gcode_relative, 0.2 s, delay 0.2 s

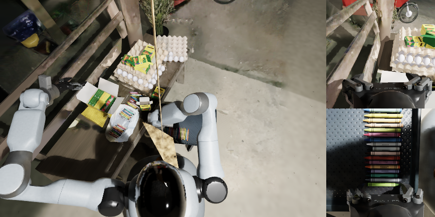R 404 -37 -75, 3 -10 -99, -97 24 -5, 83. L 655 439 321, 74 -33 -58, -40 -92 2, 102. Camera 6 -18 1156, 43 -3 -90, -10 -99 -2

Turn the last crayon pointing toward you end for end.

T1 G91 G1 X-1.3 Y0.2 Z10.0 A-0.1 B-0.2 C-0.2 S78.2
